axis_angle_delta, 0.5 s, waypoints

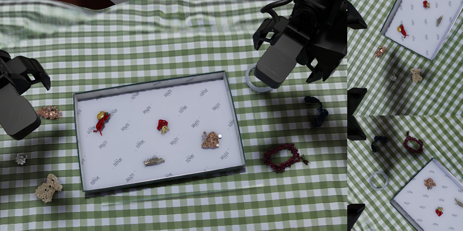R 480 -203 158, -6 5 -100, 64 77 0, 105. L 427 290 167, -6 -4 -100, -55 83 0, 105. Camera 158 27 904, 30 -2 -95, -6 -100 0

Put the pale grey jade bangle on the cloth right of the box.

right position: -0.6 -0.3 1.5; rotation: 0.76 -0.16 -0.63 0.1
left position: 1.0 0.1 0.6; rotation: 0.67 -0.71 0.21 1.0
